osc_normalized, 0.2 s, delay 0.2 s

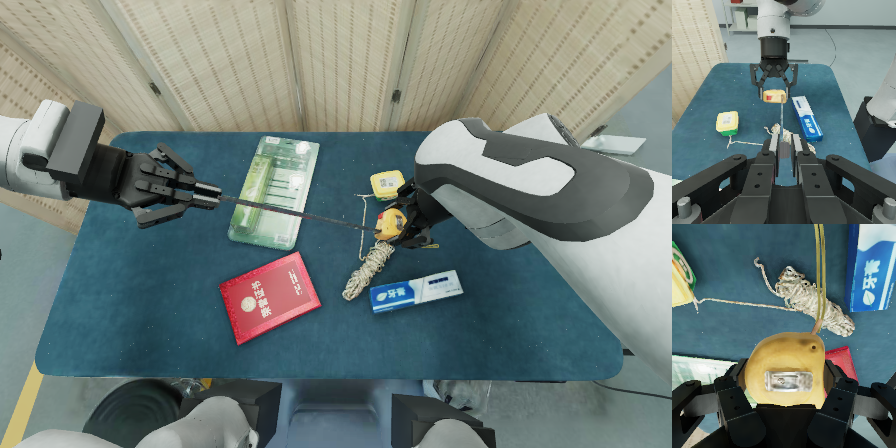R 440 -91 180, -5 50 -86, -100 -8 1, 64. L 383 219 366, 7 -86 -50, -100 -9 0, 11. Camera 188 3 766, 38 4 -92, 9 -100 -1

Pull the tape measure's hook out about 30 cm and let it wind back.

[0.011, 0.001, -0.001, 0.001, -0.005, -0.008, 0.44, 0.028, -0.282, -0.162, 0.000, 0.000, 0.000, 1.00]
